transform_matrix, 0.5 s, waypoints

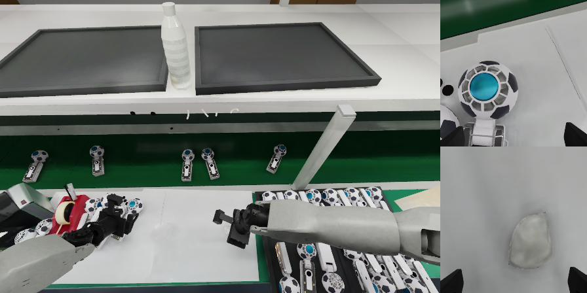R 385 9 68, 7 29 -95, 96 -27 -1, 75. L 439 418 102, 68 -21 -70, -29 -96 1, 70. Base. Camera 160 59 862, 63 0 -78, 0 -100 0
right matrix: 0.263 0.962 0.068 0.385 0.917 -0.271 0.291 0.009 0.299 -0.014 -0.954 0.068; gripper: 0.075
left matrix: 0.676 -0.290 0.678 0.439 -0.199 -0.957 -0.211 0.418 0.710 0.008 -0.704 0.102; gripper: 0.070
base: 0.000 0.000 0.000

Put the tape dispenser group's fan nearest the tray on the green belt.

right matrix: 0.106 0.994 0.027 0.401 0.968 -0.109 0.225 0.010 0.227 0.003 -0.974 0.057; gripper: 0.076
left matrix: 0.660 -0.338 0.670 0.404 -0.228 -0.941 -0.250 0.448 0.715 0.012 -0.699 0.100
